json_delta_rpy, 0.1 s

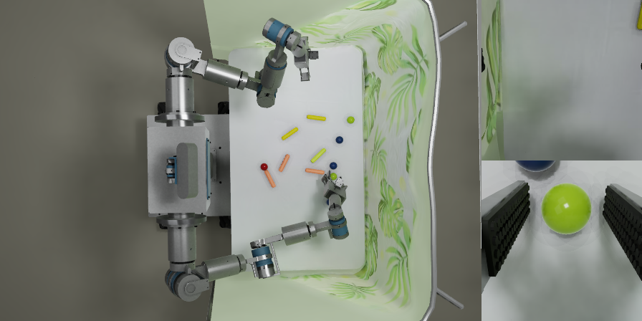R 623 -51 32, 21 36 -91, 87 -49 1, 47. L 458 385 333, 28 2 -96, 2 -100 -2, 92. Camera 163 26 1991, 2 0 -100, 100 -2 2

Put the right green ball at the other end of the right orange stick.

{"right": {"position": {"x": -0.6, "y": 0.0, "z": -2.4}, "grip": 0.52}}
